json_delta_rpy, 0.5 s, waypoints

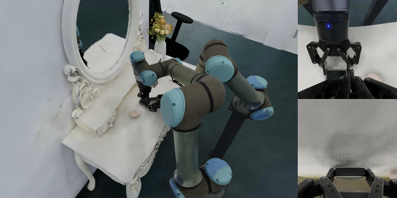R 524 9 17, 85 0 -53, 0 100 0, 67. L 515 50 109, -17 -3 -99, 0 100 -3, 0. Camera 60 790 1158, 33 -55 -77, -85 -52 1

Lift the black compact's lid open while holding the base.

{"right": {"position": {"x": 0.0, "y": 0.0, "z": 0.1}, "grip": 0.59}, "left": {"position": {"x": -7.5, "y": -36.3, "z": -55.2}, "rotation": {"roll": 1.6, "pitch": 4.5, "yaw": 0.0}}}
